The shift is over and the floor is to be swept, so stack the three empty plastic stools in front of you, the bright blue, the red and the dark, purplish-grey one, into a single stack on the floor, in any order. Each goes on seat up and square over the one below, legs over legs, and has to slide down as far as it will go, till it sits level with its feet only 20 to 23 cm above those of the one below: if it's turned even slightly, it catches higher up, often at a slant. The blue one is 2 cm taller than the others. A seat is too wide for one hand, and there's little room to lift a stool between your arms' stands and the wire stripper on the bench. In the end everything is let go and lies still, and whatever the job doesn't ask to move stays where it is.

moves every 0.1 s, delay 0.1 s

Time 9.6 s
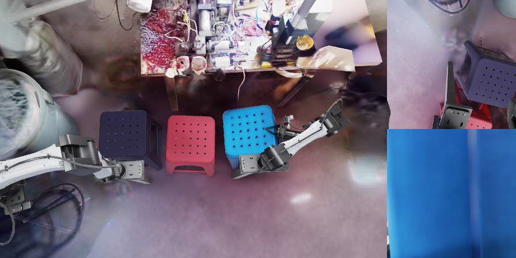C575 R606833334415543530544590497062 L365718252488599497470499595098

R476431503505502508460
R469421508506502507460
R470425513505505514460
R469428516504510523490
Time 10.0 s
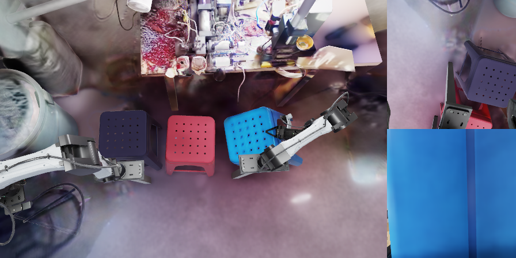C575 R607828331424562520565576507061 L365718252488599497470499595098

R467434514503515532490
R464436511502516535490
R460433508501516537490
R459432508501515538490
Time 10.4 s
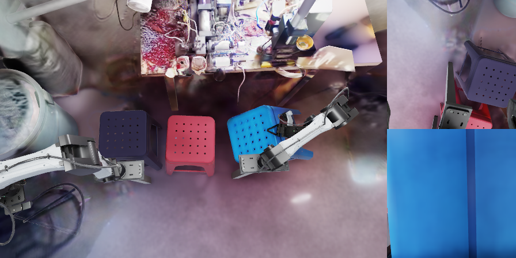C575 R608829333428566521568572509061 L365718252488599497470499595098

R460432508501515538490
R465433512501515536490
R458420515502513530490
R461423516501514529490
